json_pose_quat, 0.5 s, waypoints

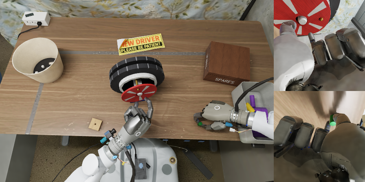R 356 -285 22, -11 14 -98, -77 -64 0, 13, tips -32 -161 231, -31 -183 231, -9 -152 134, 12 -153 130, 32 -156 123. L 412 -8 167, 99 4 -12, 11 -69 71, 38, tips -56 145 228, -56 195 230, -23 155 128, -2 156 126, 18 165 120. Camera 163 4 823, 41 0 -91, 0 -100 0
{"right": {"position": [0.356, -0.285, 0.022], "rotation": [0.038, -0.901, 0.424, 0.080], "gripper": 0.013, "thumb": [-0.032, -0.161, 0.231], "index": [-0.031, -0.183, 0.231], "middle": [-0.009, -0.152, 0.134], "ring": [0.012, -0.153, 0.130], "little": [0.032, -0.156, 0.123]}, "left": {"position": [0.412, -0.008, 0.167], "rotation": [0.247, 0.682, 0.304, 0.617], "gripper": 0.038, "thumb": [-0.056, 0.145, 0.228], "index": [-0.056, 0.195, 0.230], "middle": [-0.023, 0.155, 0.128], "ring": [-0.002, 0.156, 0.126], "little": [0.018, 0.165, 0.120]}}

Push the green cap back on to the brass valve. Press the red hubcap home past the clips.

{"right": {"position": [0.353, -0.262, 0.067], "rotation": [0.104, -0.901, 0.421, -0.007], "gripper": 0.000}, "left": {"position": [0.442, -0.002, 0.168], "rotation": [0.248, 0.685, 0.301, 0.616], "gripper": 0.041, "thumb": [-0.055, 0.145, 0.228], "index": [-0.055, 0.194, 0.230]}}
